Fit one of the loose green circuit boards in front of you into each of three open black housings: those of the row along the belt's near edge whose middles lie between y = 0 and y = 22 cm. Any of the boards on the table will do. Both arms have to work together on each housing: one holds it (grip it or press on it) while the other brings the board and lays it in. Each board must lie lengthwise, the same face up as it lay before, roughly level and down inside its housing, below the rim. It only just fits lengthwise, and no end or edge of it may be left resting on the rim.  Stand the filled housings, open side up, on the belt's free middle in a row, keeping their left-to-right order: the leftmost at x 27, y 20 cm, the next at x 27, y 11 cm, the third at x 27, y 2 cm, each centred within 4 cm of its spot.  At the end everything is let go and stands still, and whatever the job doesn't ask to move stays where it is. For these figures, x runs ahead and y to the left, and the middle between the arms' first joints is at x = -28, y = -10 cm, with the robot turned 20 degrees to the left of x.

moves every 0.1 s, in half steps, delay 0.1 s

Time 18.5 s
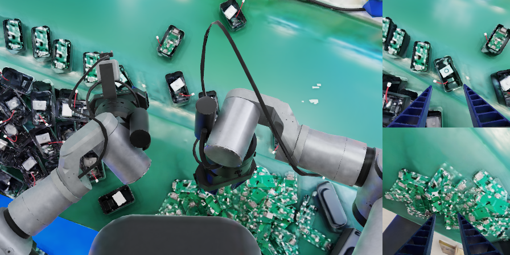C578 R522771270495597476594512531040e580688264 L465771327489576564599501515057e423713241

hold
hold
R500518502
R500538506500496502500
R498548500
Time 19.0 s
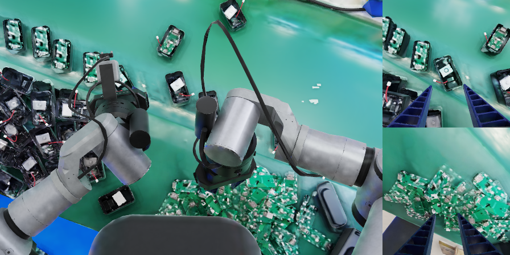C578 R522773271495597477594512532040e579689264 L465771327490577563599501515057e423713241

R498548496
R498532494
R500516494
R498508496500500500494
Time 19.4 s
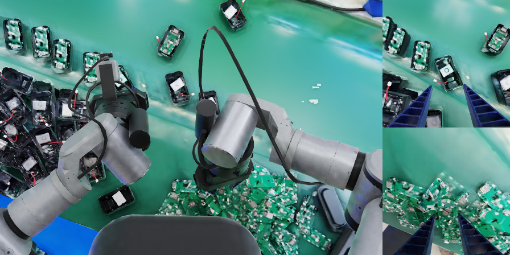C578 R522781271495597477594513533040e577692263 L464771327489577564599501516057e423713241

R498508496500498500494
R500506496500500500462
R500504496500500500465
R500502498500500500476
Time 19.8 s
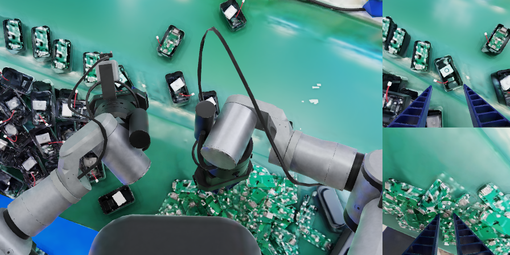C578 R521781271495597477593512533025e577692262 L464771327489577564599501516057e423713241

R500502498500500500476
R500502496500500500476
L502500502500492500500
L502500504500486500500
R500484498 L510502505500478498500
